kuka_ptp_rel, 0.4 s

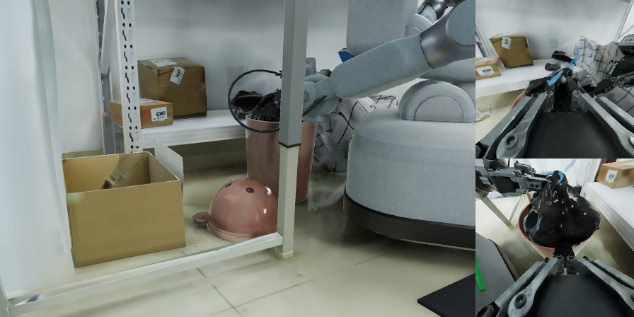R joints -126 47 25 123 9 4 -11, 185 -131 249, 58 57 -57, 70 -71 0, 0. L joints 97 -69 -14 -108 -4 -18 37, 255 -55 312, 48 -87 -9, -87 -48 1, 18. Camera -10 1095 415, 32 -92 -24, -94 -33 0

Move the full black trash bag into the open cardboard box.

L: PTP_REL {A1 1.60, A2 2.05, A3 -1.65, A4 -8.10, A5 -3.15, A6 4.71, A7 1.04}
L: GRIP(0.0)
